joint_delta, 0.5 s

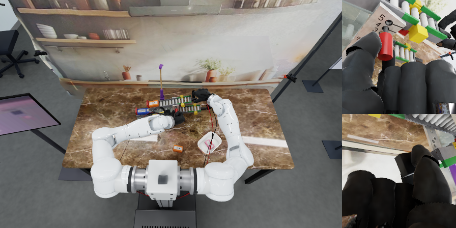R joints -53 -53 60 -74 -29 -21 26, 596 -170 230, -6 80 -60, -100 -8 -1, 9, tips 17 -133 202, 20 -152 185, -24 -127 100, -12 -128 91, 9 -120 81. L joints 34 -64 -8 -96 139 -34 -1, 516 -55 186, 89 17 -42, 6 -96 -26, 15, tips -17 130 201, -10 147 189, -28 125 101, -16 123 93, 2 118 87. Camera -164 -33 1264, 53 1 -85, 3 -100 0

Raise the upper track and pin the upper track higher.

R500500500500500500500491t500499500i500500500 L488489500537503514521485t500500500i500500500r500500500l500500500
